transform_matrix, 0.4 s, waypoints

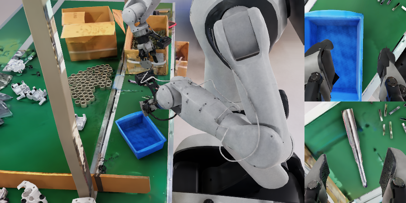R 294 -199 133, -37 25 -90, 46 89 6, 68. L 259 117 151, 42 -53 -74, -78 -62 0, 53. Camera 138 959 911, 10 -75 -65, -99 -13 0
right matrix: -0.811 0.455 -0.367 0.294 0.385 0.888 0.251 -0.199 0.440 0.062 -0.896 0.133; gripper: 0.068
left matrix: 0.459 -0.783 0.419 0.259 -0.580 -0.622 -0.527 0.117 0.673 -0.001 -0.739 0.151; gripper: 0.053

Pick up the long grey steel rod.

right matrix: -0.859 0.317 -0.401 0.285 0.278 0.948 0.155 -0.197 0.430 0.022 -0.903 0.127; gripper: 0.062
left matrix: 0.457 -0.788 0.412 0.257 -0.585 -0.615 -0.529 0.115 0.670 0.001 -0.742 0.150
